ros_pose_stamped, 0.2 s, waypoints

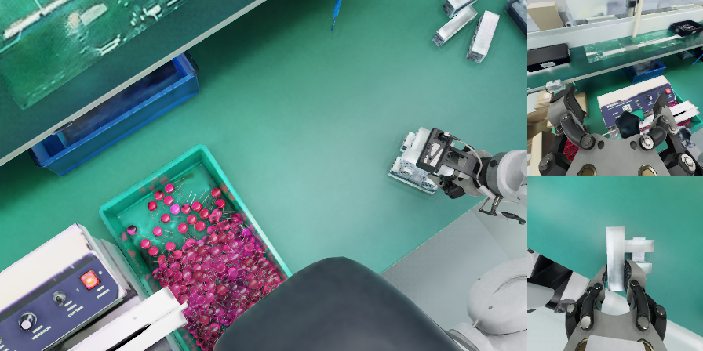R 218 -403 114, 49 27 -83, 48 -87 0, 26. L 355 449 490, 90 -35 -25, -37 -93 0, 121. Camera 181 6 1281, 17 -12 -98, -58 -82 0
right_pose: {position: {x: 0.2178, y: -0.4033, z: 0.1143}, orientation: {x: -0.926, y: -0.240, z: -0.282, w: 0.071}}
right_gripper: {position: 0.0259}
left_pose: {position: {x: 0.3551, y: 0.4487, z: 0.4895}, orientation: {x: 0.777, y: -0.146, z: 0.601, w: 0.115}}
left_gripper: {position: 0.1206}

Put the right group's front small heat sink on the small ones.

right_pose: {position: {x: 0.2178, y: -0.4034, z: 0.1114}, orientation: {x: -0.926, y: -0.240, z: -0.282, w: 0.070}}
right_gripper: {position: 0.0000}
